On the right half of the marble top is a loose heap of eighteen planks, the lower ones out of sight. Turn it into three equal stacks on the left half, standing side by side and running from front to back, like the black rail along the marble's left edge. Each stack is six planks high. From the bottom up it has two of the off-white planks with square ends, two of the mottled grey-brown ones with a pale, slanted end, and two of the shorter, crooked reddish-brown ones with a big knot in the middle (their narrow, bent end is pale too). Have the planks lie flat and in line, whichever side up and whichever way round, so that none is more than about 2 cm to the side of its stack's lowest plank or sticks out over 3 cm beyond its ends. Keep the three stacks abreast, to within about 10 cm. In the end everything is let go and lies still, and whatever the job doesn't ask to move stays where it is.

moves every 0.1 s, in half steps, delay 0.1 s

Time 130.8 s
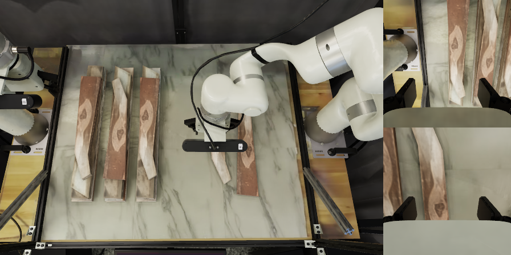C571 R512717324500600500600500499084 L395666334500600500600500499088

R632512471500500500500
R618534474
R601556479
R563562491
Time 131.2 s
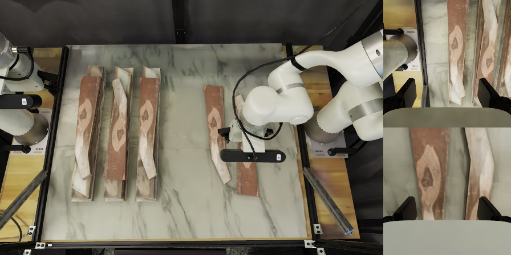C571 R540721316499600500600501498084 L395666334500600500600500499088

R523554500
R508530501
R508510501
hold
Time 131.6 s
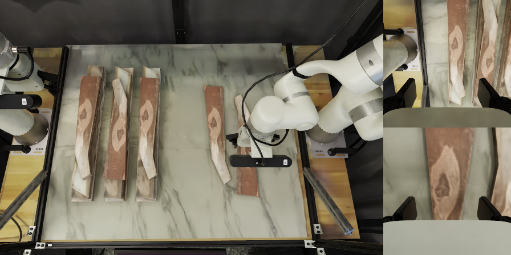C571 R545730316500600500600500499084 L395666334500600500600500499088

hold
R500518500500504500500
R497536501
R503540503
R504532501
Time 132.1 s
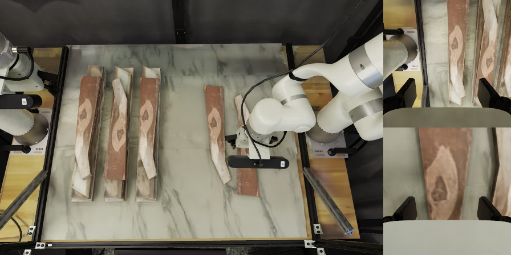C571 R544734316499600500600501497084 L395666334500600500600500499088

R502520501
R504514501
R502506501501502498465
R502502501501502498465
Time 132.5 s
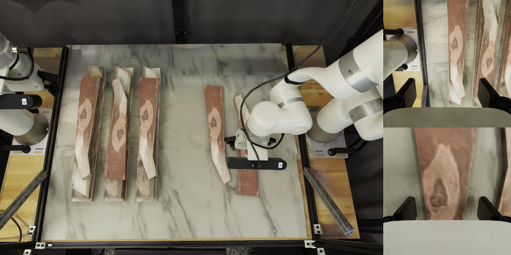C571 R544738316500600500600500496080 L395666334500600500600500499088

R498500499500500500475
R500500500500500500492
R500500500500500500492
R500500500500500500492
R500482500
R500464500
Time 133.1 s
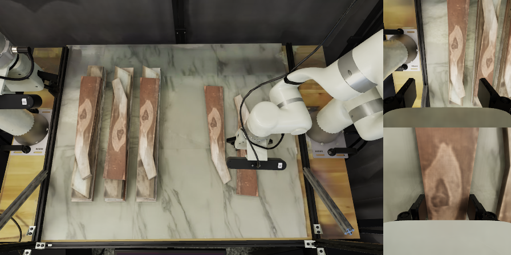C571 R544738316500600500600500496059 L395666334500600500600500499088

R487424500
R480396501
R423414507498500506490
R379448512
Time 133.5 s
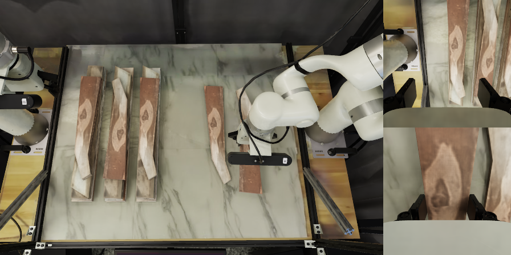C571 R542723317501600500600499496059 L395666334500600500600500499088

R369474517499500502490
R364484517499498502490
R364488517
R362486519501498503490
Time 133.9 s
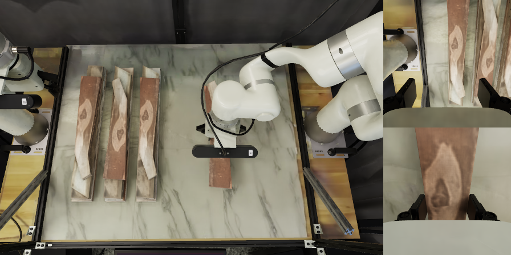C571 R516717320501600500600499498059 L395666334500600500600500499088

R362486519
R362486519499498502490
R362486519
R360484518
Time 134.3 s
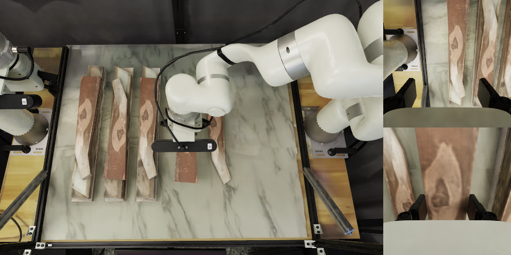C571 R488715324501600500600499500059 L395666334500600500600500499088

R364490517
R369494517
R409510512
R444522508
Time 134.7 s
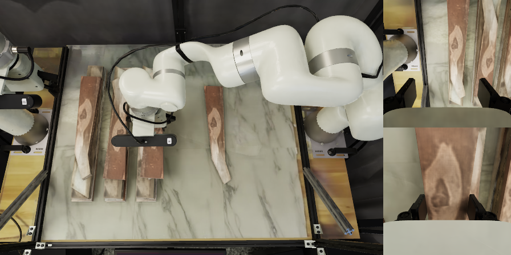C571 R463715328501600500600499499059 L395666334500600500600500499088

R478516503
R495504502
R497496501
hold
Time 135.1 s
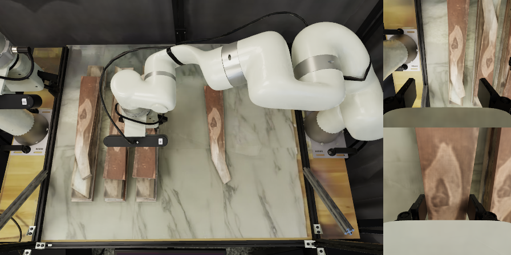C571 R458718328500600500600500499059 L395666334500600500600500499088

hold
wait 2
R500510500500498500490
R500522500
R502528501
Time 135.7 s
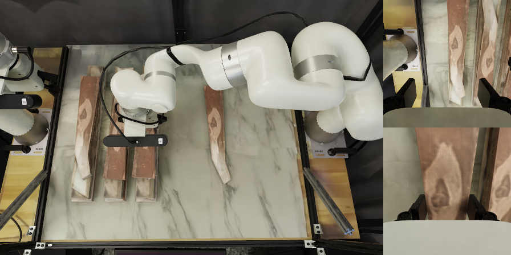C571 R458719328499600500600501500059 L395666334500600500600500499088

R504526499
R503514499501500498514
R503504499501500498513
R498500499500500500510
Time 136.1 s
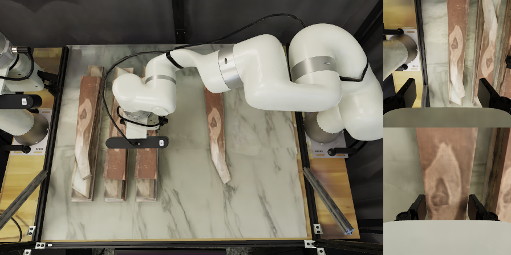C571 R458723329500600500600500500064 L395666334500600500600500499088

hold
R503482499
R504464499
R537452505501500503514
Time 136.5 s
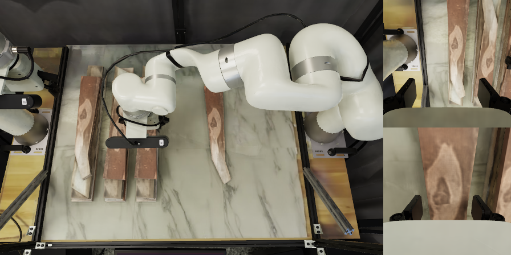C571 R459720329501600500600499500070 L395666334500600500600500499088

R575452510501498504514
R612478513503498503510
R628506516503500503500
R640518514504498501500
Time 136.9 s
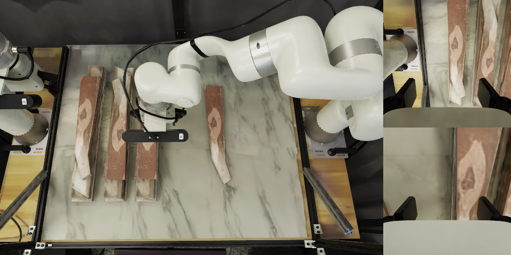C571 R470712330496600502600504501084 L395666334500600500600500499088

R639516516505498504500
R637514515503498503500
R637516515504498501500
R621532513503498503500
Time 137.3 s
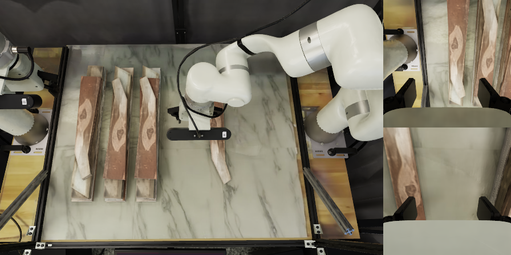C571 R501714334491600505600509503084 L395666334500600500600500499088

R609548511503498503500
R571554509
R531550503
R510528501
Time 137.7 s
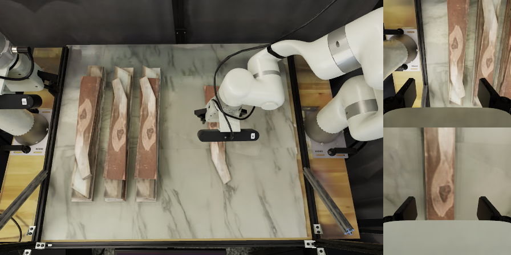C571 R517723336489599506599511504084 L395666334500600500600500499088

R506510500
hold
hold
R500518500501500503500
R500534500
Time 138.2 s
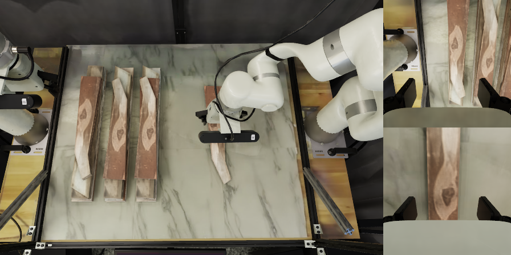C571 R518725336488599507599511504084 L395666334500600500600500499088

R508538501
R506530500
R504520501
R504514501
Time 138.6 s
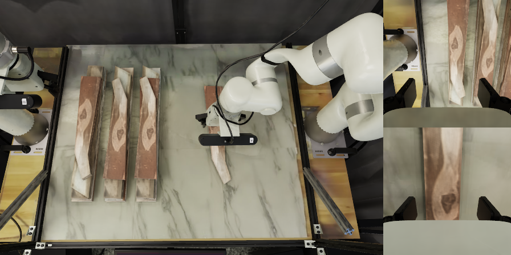C571 R518731336488599507599512504084 L395666334500600500600500499088

R500506500500500500465
R502502501500500500465
R502500501500500500475
R502500501500500500493
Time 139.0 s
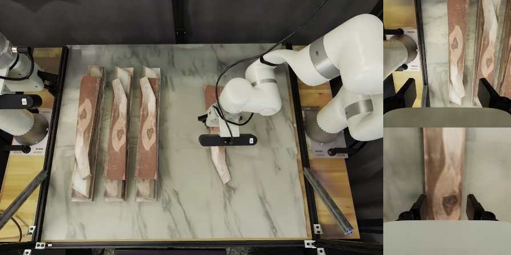C571 R518733336488599507599512504053 L395666334500600500600500499088

R500500500
hold
hold
R500482500500500500460
R500466500500500500460
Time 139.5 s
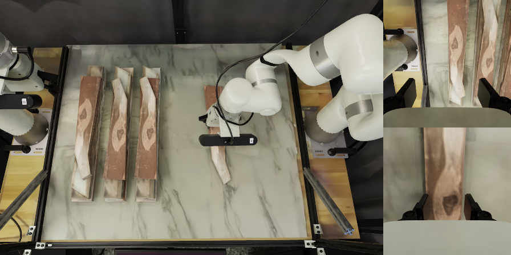C571 R519732336488599507599511504044 L395666334500600500600500499088

R484430498499500502462
R471404498499500502481
R416424502498500506495
R378458503
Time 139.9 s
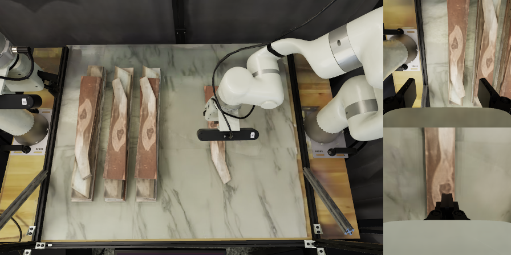C571 R517720336490599507599510504000 L395666334500600500600500499088

R367482503497502501500
R361486503
R362490506497502503500
R363488504494502504500
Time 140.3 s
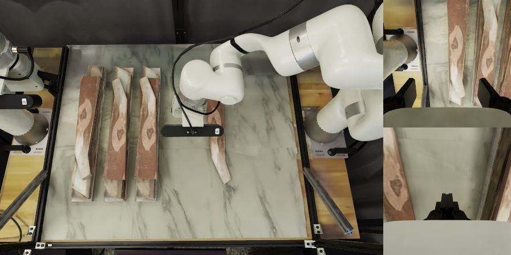C571 R488715337488599505599511503000 L395666334500600500600500499088

R363488504496502505500
R360488505497502503500
R360488505497502503500
R358486505496502505500
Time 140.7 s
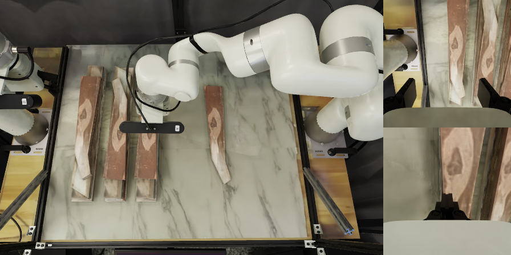C571 R464714338488599502599512502000 L395666334500600500600500499088

R365490503
R370494507
R408508503
R442520503500502506500
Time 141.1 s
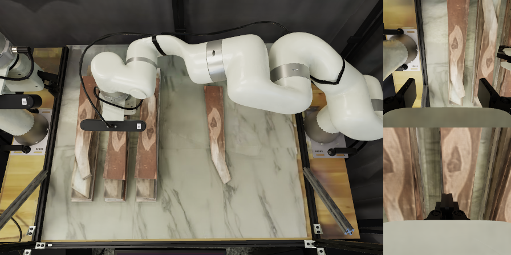C571 R439714339489599500599511501000 L395666334500600500600500499088

R475512499
R492502499
R498494499
hold
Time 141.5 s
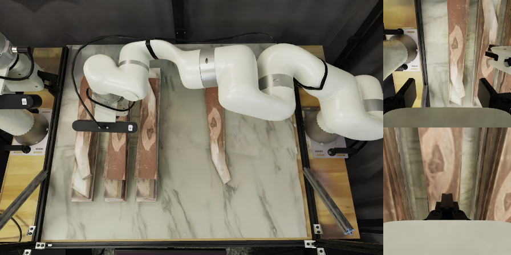C571 R431716339486599500599514500000 L395666334500600500600500499088

hold
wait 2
R522498499501498498540
R545496499501498498540
R591500496500500494540
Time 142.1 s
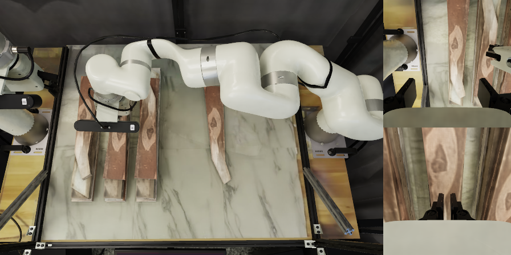C571 R434716339486599500599514500019 L395666334500600500600500499088

R627508495499500491540
R649510494500498489540
R655510494500498489531
R653508495500498489515
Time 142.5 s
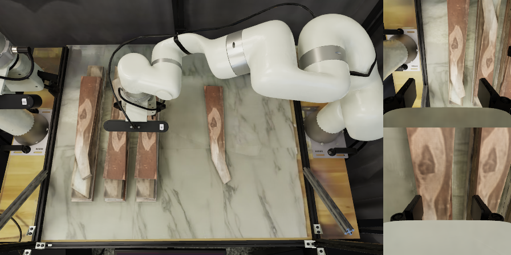C571 R454715338488599500599512501069 L395666334500600500600500499088

R653508495500498489505
R649508494501500492500
R649506494501500492500
R649508494499498491500
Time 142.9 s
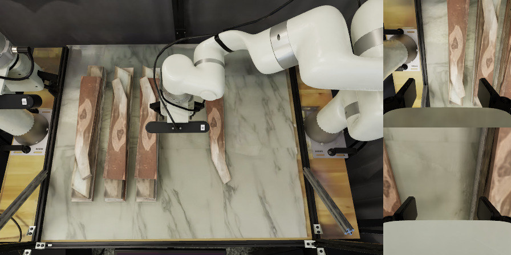C571 R488715337494600500600506502084 L395666334500600500600500499088

R646508495498498493500
R622540497500500494500
R599572497
R562576499500498494500
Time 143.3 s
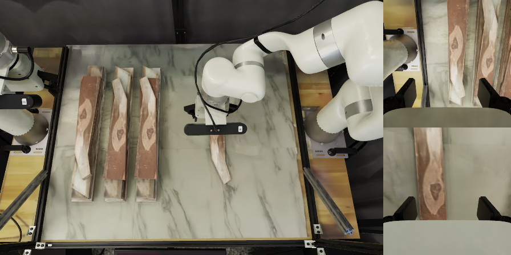C571 R513720336497600500600503503084 L395666334500600500600500499088

R524562498
R504532499
R506510500
hold
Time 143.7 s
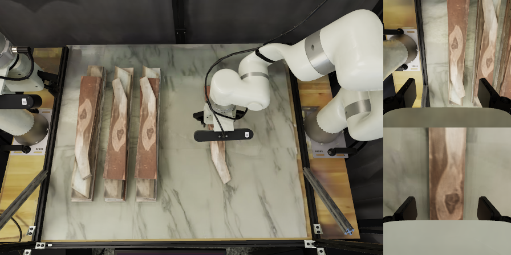C571 R519730336500600500600500504084 L395666334500600500600500499088

hold
R501518498
R501536498
R507538498
R505532498
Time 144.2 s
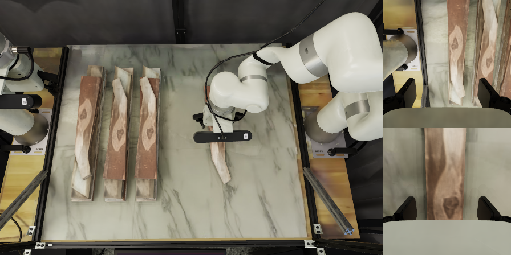C571 R518735336499600500600501504084 L395666334500600500600500499088

R501520498
R504514499
R503506499500500500465
R503504499501500498465
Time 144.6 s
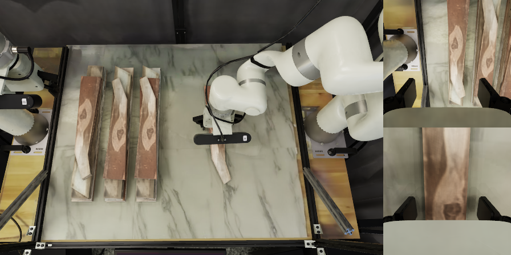C571 R519738336500600500600500504079 L395666334500600500600500499088

R500502500500500500475
R500500500500500500492
R503500499500500500492
R500500500500500500492
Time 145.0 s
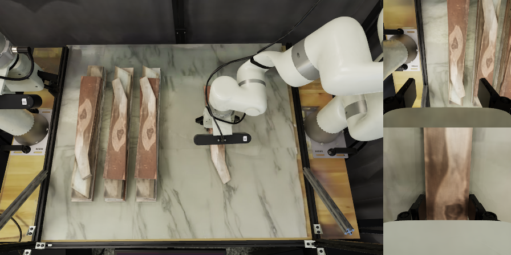C571 R519738336500600500600500503059 L395666334500600500600500499088

R500482500
R500462500
R494418500
R491386501
R434400502500500506490
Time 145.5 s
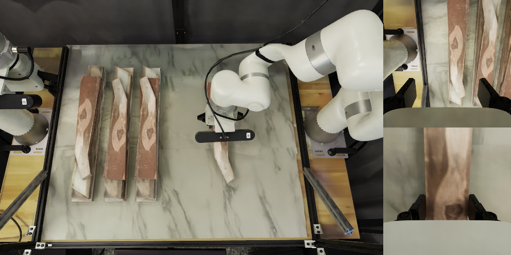C571 R520727335502600500600498504059 L395666334500600500600500499088

R386432504499502508490
R366464505499502508490
R358482506501502509490
R358490506501502509490
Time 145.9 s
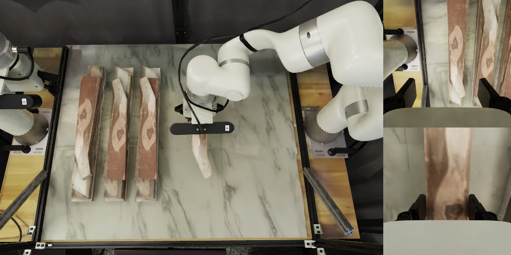C571 R499715336498600500600502503059 L395666334500600500600500499088

R356488506500502511490
R356486506499502510490
R358488506499502510490
R356486506500502511490
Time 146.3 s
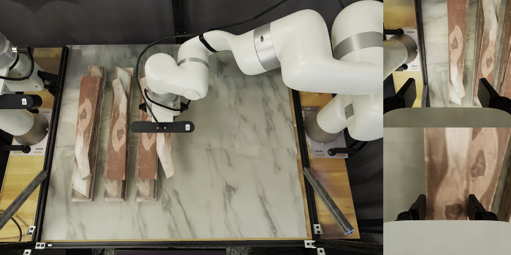C571 R470714337492600500600508501059 L395666334500600500600500499088

R356486506501502509490
R358490506501500509490
R360492505499500508490
R403506504
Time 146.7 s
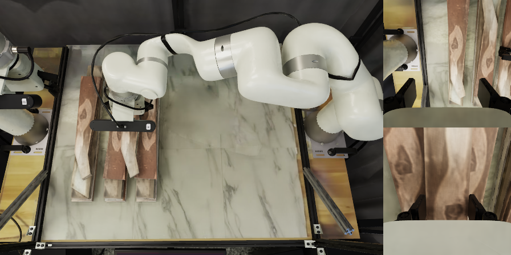C571 R442714338489599500599511500059 L395666334500600500600500499088

R435518502500500506490
R472510501
R487498500
R496490501
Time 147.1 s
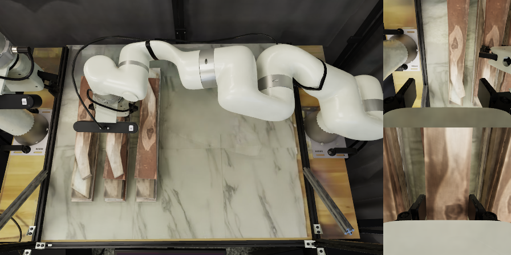C571 R432717339487599500599513500059 L395666334500600500600500499088

R497496501
hold
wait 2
R500512500
R500522500
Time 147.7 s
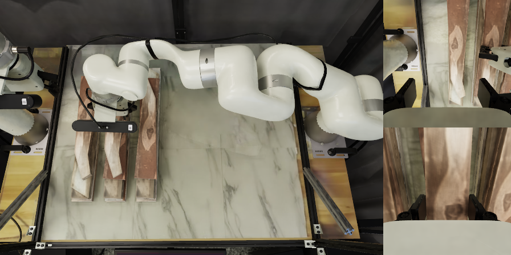C571 R431716339486599500599514500059 L395666334500600500600500499088

R503526499
R502524501
R502514501500500500514
R503506499500500500513
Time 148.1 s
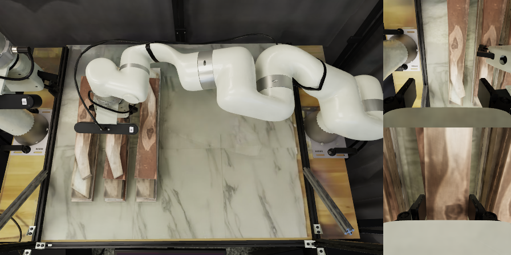C571 R431720339486599500599514500059 L395666334500600500600500499088

R500500500500500500509
hold
R500484500
R501464498
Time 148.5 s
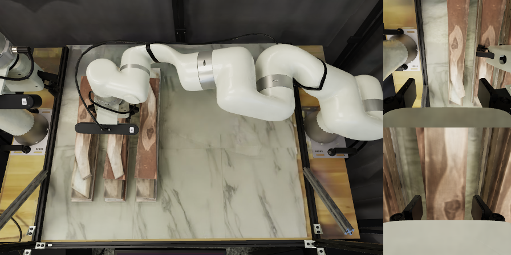C571 R432721339486599500599514500070 L395666334500600500600500499088

R515428499501500498519
R532404499500502494519
R549400499500502489513
R560410498500502487500
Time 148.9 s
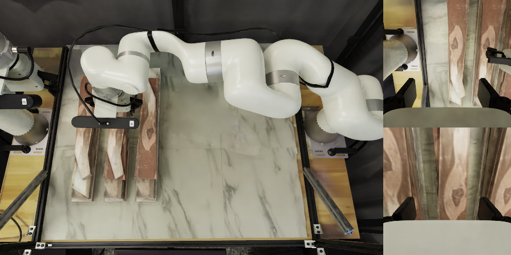C571 R437706338491600500600509500087 L395666334500600500600500499088

R549436500500502487500
R532458499500500489500
R513484500
R499494502
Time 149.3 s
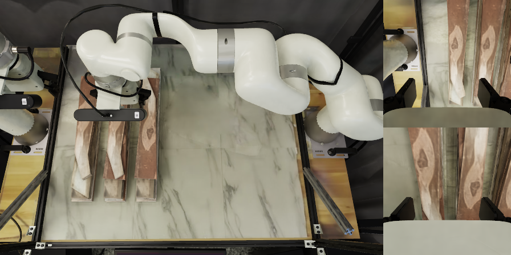C571 R447694338500600500600500499089 L395666334500600500600500499088

hold
hold
hold
hold
